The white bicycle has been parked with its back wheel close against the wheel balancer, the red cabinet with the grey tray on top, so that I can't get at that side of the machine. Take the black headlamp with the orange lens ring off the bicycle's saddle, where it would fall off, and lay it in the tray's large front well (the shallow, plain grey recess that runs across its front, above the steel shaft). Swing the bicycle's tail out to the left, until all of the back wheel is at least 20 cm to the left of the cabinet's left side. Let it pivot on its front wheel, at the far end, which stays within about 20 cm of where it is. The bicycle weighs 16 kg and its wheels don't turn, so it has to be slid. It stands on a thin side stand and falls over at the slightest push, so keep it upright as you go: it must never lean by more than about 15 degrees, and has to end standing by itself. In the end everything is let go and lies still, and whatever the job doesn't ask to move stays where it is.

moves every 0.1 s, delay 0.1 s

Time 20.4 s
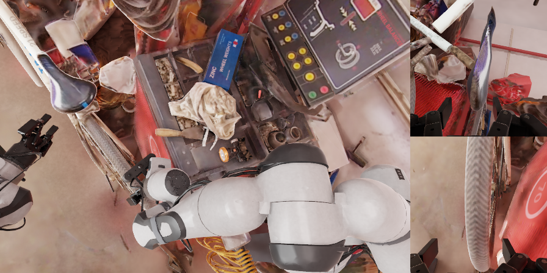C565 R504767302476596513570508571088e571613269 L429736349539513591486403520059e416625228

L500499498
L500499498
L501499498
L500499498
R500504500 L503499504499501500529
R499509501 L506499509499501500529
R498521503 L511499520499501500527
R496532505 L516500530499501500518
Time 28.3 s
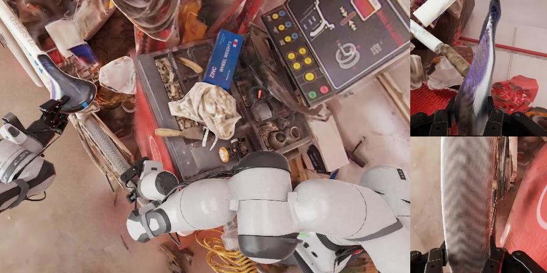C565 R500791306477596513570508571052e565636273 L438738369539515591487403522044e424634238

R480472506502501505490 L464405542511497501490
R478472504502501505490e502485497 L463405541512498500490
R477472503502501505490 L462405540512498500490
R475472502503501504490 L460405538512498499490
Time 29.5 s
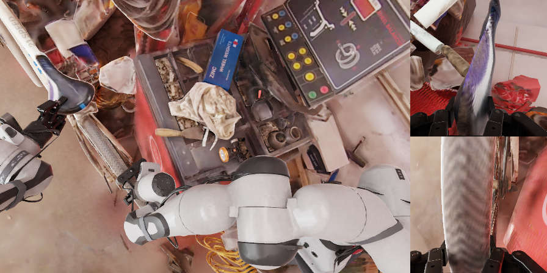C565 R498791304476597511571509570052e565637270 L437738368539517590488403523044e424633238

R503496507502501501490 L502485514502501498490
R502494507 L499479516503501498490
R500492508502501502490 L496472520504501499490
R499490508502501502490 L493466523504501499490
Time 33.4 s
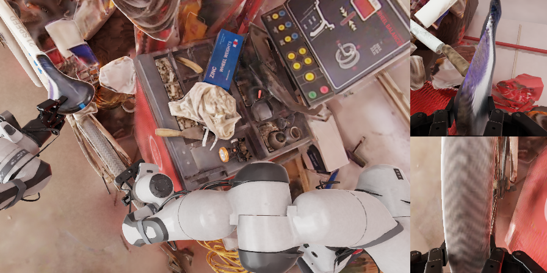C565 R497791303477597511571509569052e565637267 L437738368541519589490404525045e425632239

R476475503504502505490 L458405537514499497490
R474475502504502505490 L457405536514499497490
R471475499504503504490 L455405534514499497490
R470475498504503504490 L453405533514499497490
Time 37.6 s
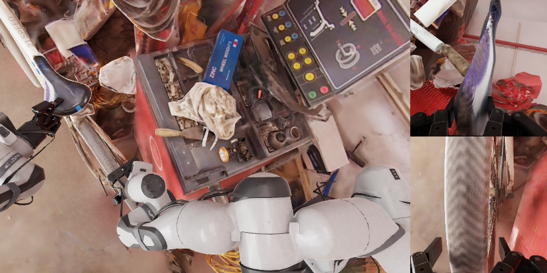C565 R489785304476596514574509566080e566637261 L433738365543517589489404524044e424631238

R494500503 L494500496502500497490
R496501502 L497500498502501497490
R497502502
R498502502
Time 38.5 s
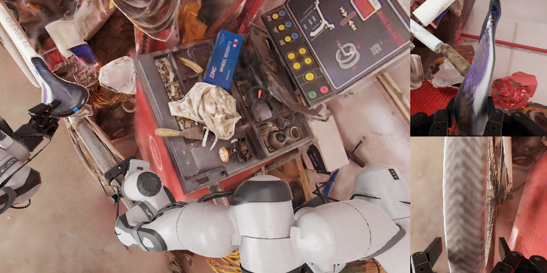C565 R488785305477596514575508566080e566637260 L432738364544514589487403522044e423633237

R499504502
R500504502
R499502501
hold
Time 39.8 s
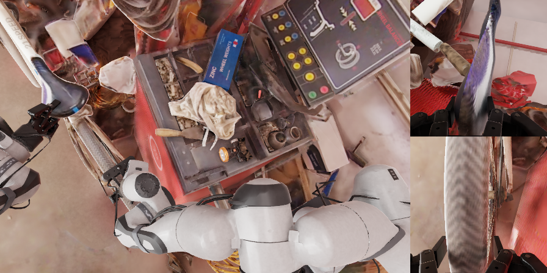C565 R487785304477596516575507566057e566639258 L432738364544514589487403522044e422633237

R499502498500500500460 L497500500
R498502498500500500460 L497500500
R498502498500500500460 L497500500
R498502498500500500460 L497500500
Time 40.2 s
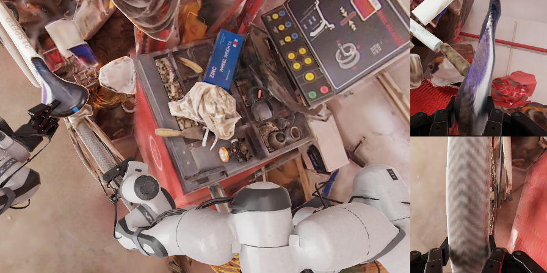C565 R487785304477596516575507566052e566639257 L432738364544514589487403522044e422633237

R497500499 L494494503
R496498500 L491487507500498501490
R495496501 L488481510501498501490
R494494501500500502490 L486474513502498501490
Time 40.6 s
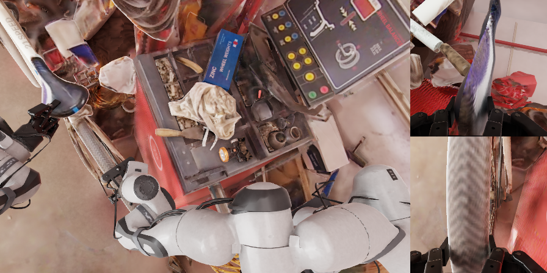C565 R487785304478596516575506565052e566639257 L432738364544514589487403522044e422633236

R493492502 L483467516503497501490
R492490503 L480461519504497501490
R491488504501500503490 L478454522504497501490
R490486505501500503490 L475447525506497501490
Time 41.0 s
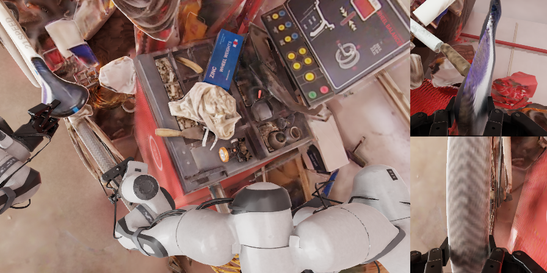C565 R487785304478596516575506565052e566639257 L432738364543516589487404523044e422633236

R488484505501501503490 L472440527507497501490
R487482505502501504490 L469433530508497501490
R484480505502501504490 L465426532509497501490
R481478505502501504490 L462419534510497501490
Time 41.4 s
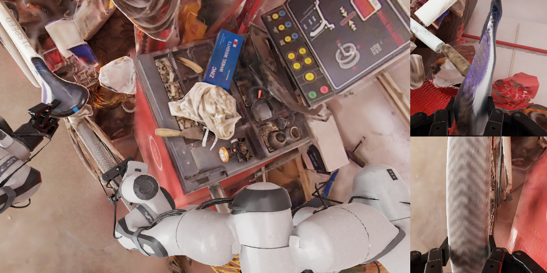C565 R487785304478596516575506565052e566639256 L432738364543517589488404524045e422632236

R478476504502502505490 L458412535512498501490
R475474503502502505490 L454405536513498501490
R472474500502502505490 L452405535514498501490
R470474499502503505490 L451405534514498500490
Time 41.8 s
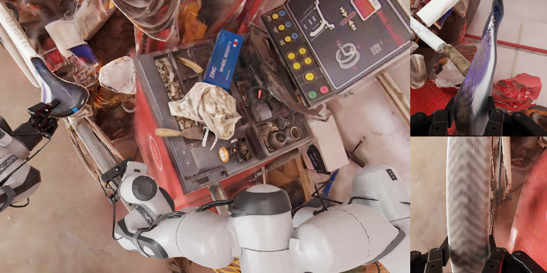C565 R486785304478596517576506565052e566640255 L431738364544519588489404527045e423631236

R468474498502503505490 L450405533515499500490
R468474497502502506490 L450405532515499500490
R468475497501502506490 L450405532516499499490
R469475497501502505490 L450405532516499499490
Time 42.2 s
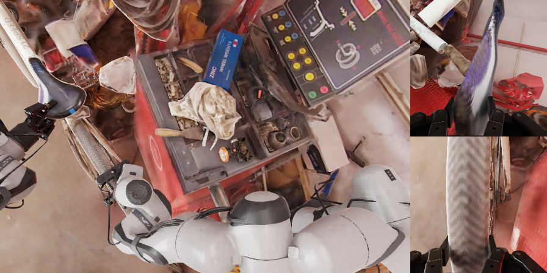C565 R483785302479596518577506563052e567642252 L429738362545521587490405528046e422630236

R469475497501502505490 L450405532516499499490
R468475497501502505490 L450404531516499499490
R468474497501502505490 L450404532517499499490
R468474497501502505490 L451404532517500499490
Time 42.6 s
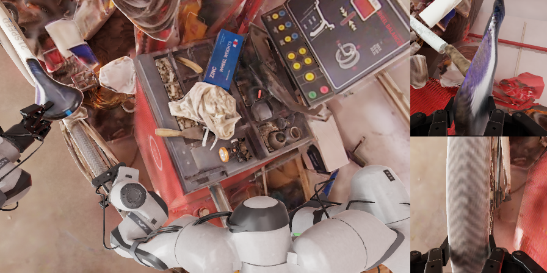C565 R480785299479596518578505562052e567644250 L427738361545521586490405529046e422630235

R468474497501502505490 L451404532517500499490
R468474496501502505490 L451404532517500498490
R468474497501502505490 L452404532517500498490
R468474497501502505490 L452404532517500498490
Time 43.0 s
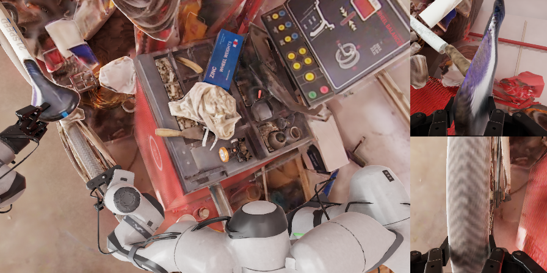C565 R476785297479596518579505561052e568647249 L424738359547522586491405529046e421630235

R468474497501502505490 L452404532517500498490
R469474497501502505490 L453404532517500498490
R469474497501502505490 L453404532517500498490
R469474497500502505490 L453404532517500498490
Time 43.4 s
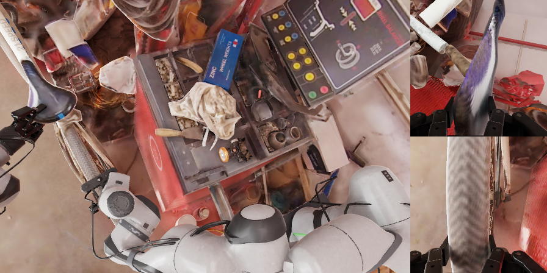C565 R473785295479596519580505560052e568649248 L422738358548522585492405529046e420630234

R468474497500502505490 L453404532517500498490
R468474496500502505490 L453404532517500498490
R468474496500502505490 L453404532517500498490
R468474496501502505490 L453404532517500498490
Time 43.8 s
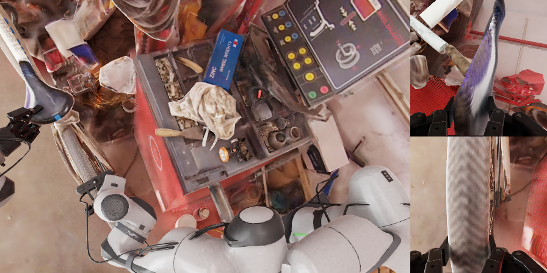C565 R469785292480596519581505558052e568652248 L419738356549522584492405530046e420630233

R467474496500502505490e498495506 L453403532517500498490
R467474496500502504490e498495508 L453403532517501498490
R467474496500502504490 L454403532517501497490
R468474496499502504490 L454403532517501497490
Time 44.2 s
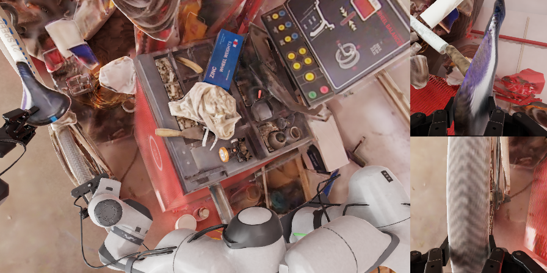C565 R466785290480596521582505557052e569654248 L417738355550523583493405530047e419630233

R468474496499502504490 L454403532517500497490
R468474496499502504490 L455403532517500497490
R468474496499502504490 L455403532518500497490
R467474496499502504490 L455403532518501497490
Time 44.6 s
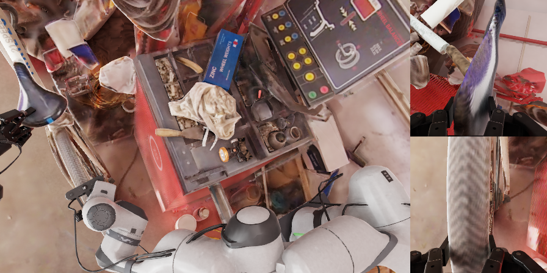C565 R463785288480596521583504556052e569657249 L415738354551524583494405531047e419631232

R468474496499502504490e496496513 L455403532518501497490
R468474497499502504490e496496515 L456403533518501496490
R470474498498501504490 L457403533518500496490
R471474498497501504490 L458403534518500496490
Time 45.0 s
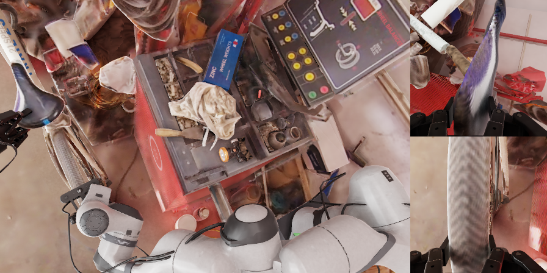C565 R459785286481595523584503555052e569659251 L412738352553524582494405531047e418631232

R473474499497501504490 L460403535518500496490
R474474500497501505490 L460403535518500496490
R477477500497500504490 L464413531517500496490
R479480499497500504490 L467423528516499496490
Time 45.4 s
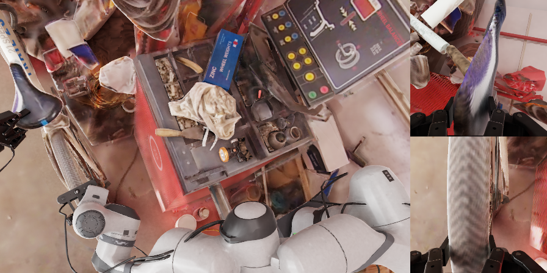C565 R458785286481596523584503554052e569660252 L411738352553524581494405531047e418632232

R480483498497500504490 L469433523515499496490
R481486496497500503490 L471443518514500496490
R482489494497500503490e497498515 L473453513513500495490
R483492493497500503490e497500516 L475463508512500495490
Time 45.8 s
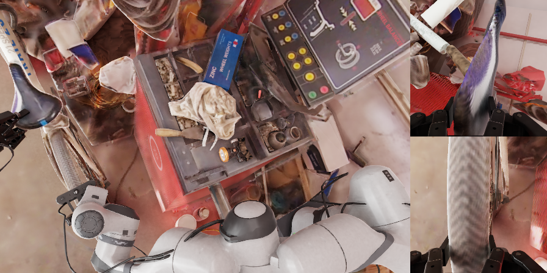C565 R457785285482595524584503554052e569661253 L410738351553522582493405530047e417632231

R484495492496499502490 L479472504511500495490
R487498491495499502490 L483482500510501496490
R489502490495499501490 L487492495508501496490
R490505488495499501490 L490501490507501497490
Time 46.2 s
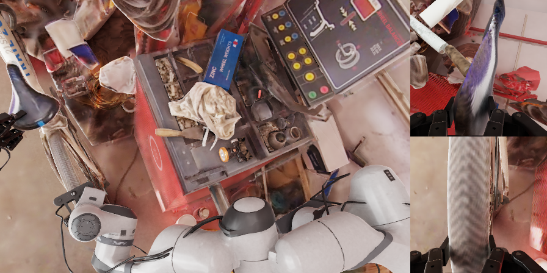C565 R456785285482595524584502554052e568662255 L409738350553519582491404528046e416634230

R491505489495499501490 L492501491506501498490
R492505489495499502490 L493501492505501498490
R493505490495499502490 L495501493505502499490
R494505490495499502490 L496501493504502499490
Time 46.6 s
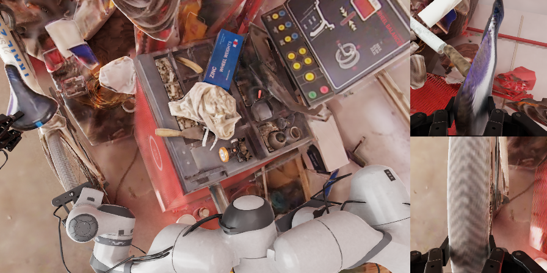C565 R456784284483596524584501555052e569663255 L408738350553517583489404527045e415635230

R494505490495499502490 L496501493504502500490
R494505490495499502490 L496501493504502500490
R494505490495499502490 L496501493504502500490
R494505490495499502490 L496501494503502500490
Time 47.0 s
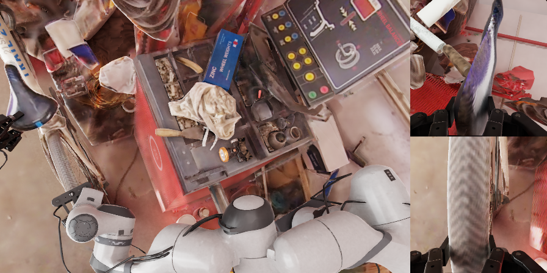C565 R456784284483596524584502555052e569663255 L408738350553515583488404525044e415636229

R494505491495500502490 L497501494
R495505491495500502490 L498501495
R496505492495500502490 L499501496
R497505492495500501490 L501501497
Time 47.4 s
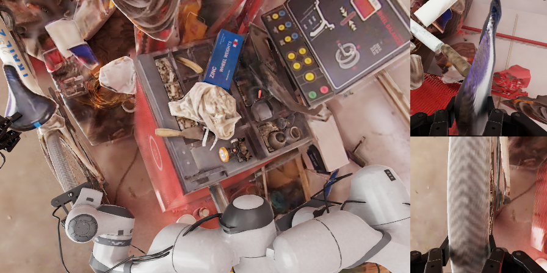C565 R455784284482596523584502555052e569663256 L407738349554513583487403523044e415638229

R498505492496500501490 L501501497
R498505493496500501490 L502501497
R498505493496500501490 L502501497
R498505493496500501490 L502501497
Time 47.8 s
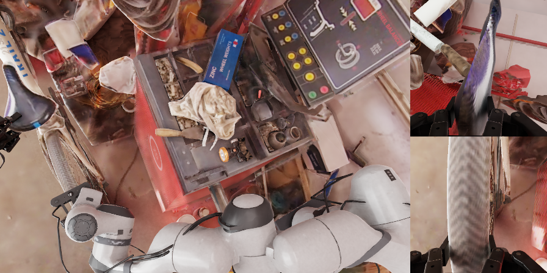C565 R455784284482596523584503555052e569663256 L406738349554513583487403523044e415638229

R498505493496500501490 L502501498
R498505493496500501490 L502501498
R498505493496500501490 L502501498
R499505493496500501490 L502501498
R499505493496500501490 L502501498
R500504495496500501537 L502501498499501502540
R502504497496500501537 L502501498499501502540
R504503499496500501537 L502501498499501502540
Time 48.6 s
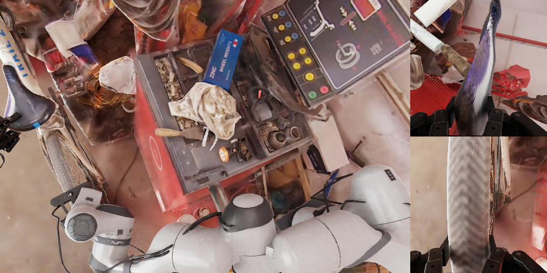C565 R455785282482596522584503555060e569664256 L407737349554512583488403522051e415638229

R505499507498500502529 L501505498498500502538
R504494515499499502519 L502507499498499501530
R505492517500499502510 L503508499497499500521
R504484513 L500507496498499500512
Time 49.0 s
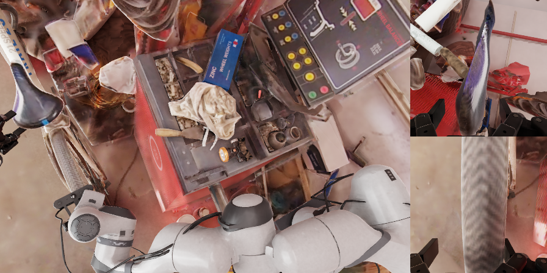C565 R456788282481596521584504555089e569663256 L407737348555512582489403522087e414637229

R504477509e493464496 L496505493
R508465504e492448490 L487501483
R512454502 L479497473
R516445500 L473493463
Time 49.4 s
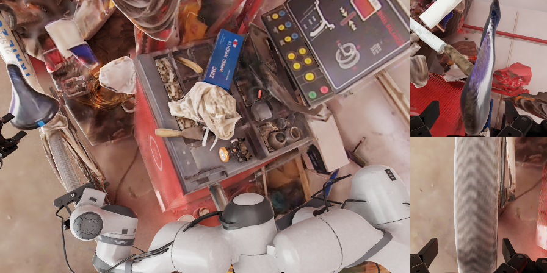C565 R455784282479596520583507555089e568658255 L404739345554514583490403523089e413636227

R521441498 L471490458
R525440496 L473488457
R528441496500500497500 L476488459
R529447498500500497500 L482489466
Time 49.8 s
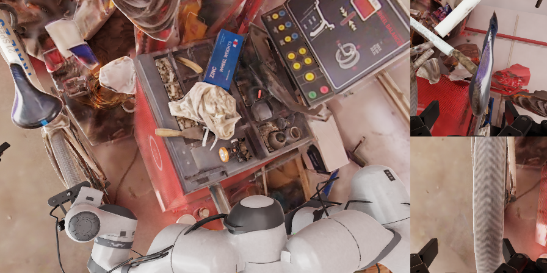C565 R455769279479596519584508554089e567645251 L395737332554514583490403524089e410633221

R529452502 L486490472
R528462506501499497500 L492492482
R526470508502499497500 L496493488
R523479510502499498500 L500495494
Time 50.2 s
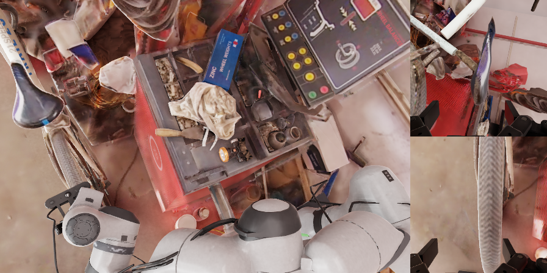C565 R457760277479596518584508554089e568635248 L390735324554514583489403524089e408631218

R521485511 L502496498
R518487512 L503496500
R516488512 L502496500
R514488511 L502496500
